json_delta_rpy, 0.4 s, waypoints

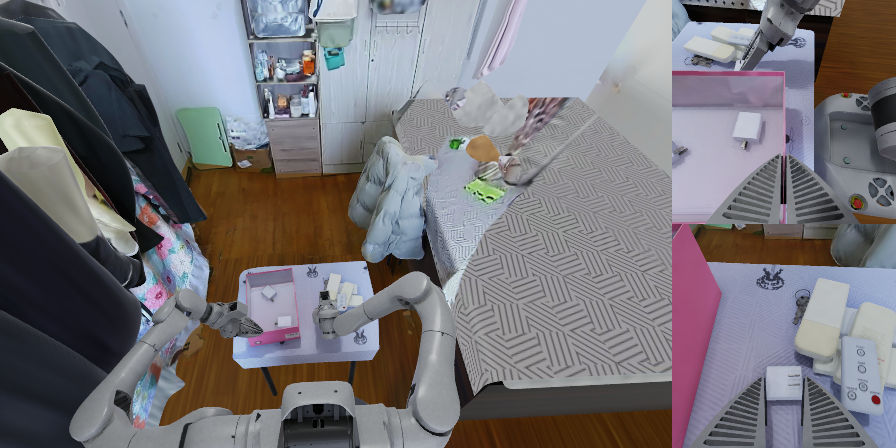R 540 -5 28, 57 7 -82, 11 -99 0, 41. L 410 237 112, 7 -57 -82, -99 -13 1, 2. Camera -120 -16 1281, 68 -4 -73, -4 -100 1

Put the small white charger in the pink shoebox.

{"right": {"position": {"x": -4.6, "y": 1.9, "z": 30.7}, "rotation": {"roll": -0.3, "pitch": 0.0, "yaw": 0.4}, "grip": 0.25}, "left": {"position": {"x": -0.8, "y": -0.2, "z": 0.1}, "rotation": {"roll": 0.6, "pitch": -0.3, "yaw": -0.5}, "grip": 0.00}}
